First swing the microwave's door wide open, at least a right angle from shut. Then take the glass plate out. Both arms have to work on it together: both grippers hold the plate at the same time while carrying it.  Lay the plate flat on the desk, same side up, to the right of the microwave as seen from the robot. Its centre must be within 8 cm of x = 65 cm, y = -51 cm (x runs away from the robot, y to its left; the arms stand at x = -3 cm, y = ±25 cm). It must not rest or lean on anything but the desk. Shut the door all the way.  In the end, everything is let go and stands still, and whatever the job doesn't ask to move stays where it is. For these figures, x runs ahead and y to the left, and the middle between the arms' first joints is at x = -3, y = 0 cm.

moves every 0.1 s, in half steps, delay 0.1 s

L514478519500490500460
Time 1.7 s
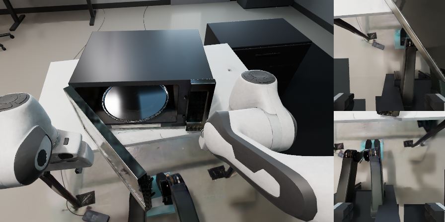C547 R548641335501600499599499516080e563555222 L423642318499600498599501511078e439555205

L529456541502480500460
L542442554500476500460
L540446552500476498460
L538454551500476498481
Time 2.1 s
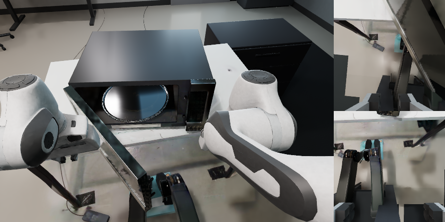C547 R548641335501600499599499516077e563555222 L429634326499600499597501525009e440553210

L538456553500476500500
L539468556500476500500
L539476560500478500500
L526486542500486498500
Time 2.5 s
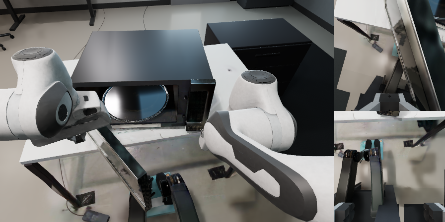C547 R548641335501600499599499516077e563555222 L436626335499600500592500540000e440551217

L530492545498488500500
L534494551498484500500
L537496555500484500500
L535500557500484500500
